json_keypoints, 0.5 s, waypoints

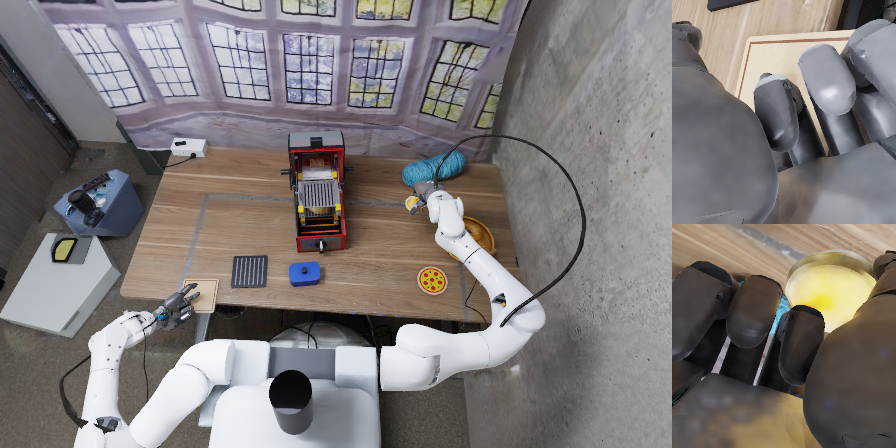R 608 -319 218, 0 0 -100, -96 28 0, 55, tips -50 -134 238, -51 -207 239, -15 -137 142, 7 -135 145, 23 -142 130. L 313 420 73, 71 -69 -17, -11 12 -99, 53, tips -42 133 233, -41 197 234, -12 139 145, 10 140 147, 28 145 133. Camera -161 -49 1350, 52 0 -86, 4 -100 2
{"right": {"points": [607.9, -319.5, 338.2, 644.0, -330.0, 218.2, 572.0, -308.8, 218.2], "thumb": [-49.8, -134.0, 237.7], "index": [-50.8, -207.1, 238.5], "middle": [-14.6, -136.7, 142.3], "ring": [7.4, -135.4, 145.0], "little": [23.1, -141.6, 129.7]}, "left": {"points": [228.5, 502.7, 93.2, 309.3, 424.8, 37.2, 317.6, 415.8, 109.1], "thumb": [-42.2, 132.7, 232.9], "index": [-40.8, 197.1, 233.8], "middle": [-12.3, 139.1, 144.7], "ring": [10.2, 140.3, 146.7], "little": [28.3, 144.8, 133.3]}}

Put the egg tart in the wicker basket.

{"right": {"points": [578.9, -467.6, 281.7, 592.6, -474.8, 161.7, 564.8, -460.4, 161.7], "thumb": [-50.0, -133.7, 237.7]}, "left": {"points": [223.8, 505.1, 92.5, 303.3, 425.6, 36.0, 311.3, 416.6, 110.7], "thumb": [-42.3, 132.8, 232.9], "index": [-40.7, 196.7, 233.7], "middle": [-12.3, 139.2, 144.7]}}
